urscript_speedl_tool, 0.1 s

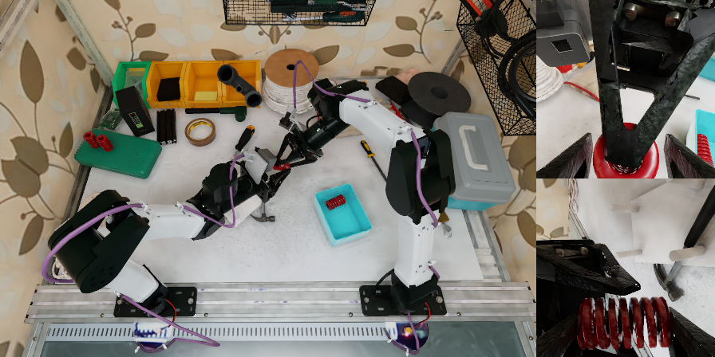R 14 680 422, -76 56 -34, 46 82 34, 50. L 7 682 414, 77 17 61, 63 -4 -78, 47. Camera 840, -3 87 49, 100 4 0

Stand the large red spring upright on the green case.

speedl(in_tool([0.000, 0.000, 0.000, 0.00, 0.00, 0.00]), a=5) # right
rq_move(147) # right
speedl(in_tool([0.000, 0.000, 0.000, 0.00, 0.00, 0.00]), a=5) # left
rq_move(121) # left
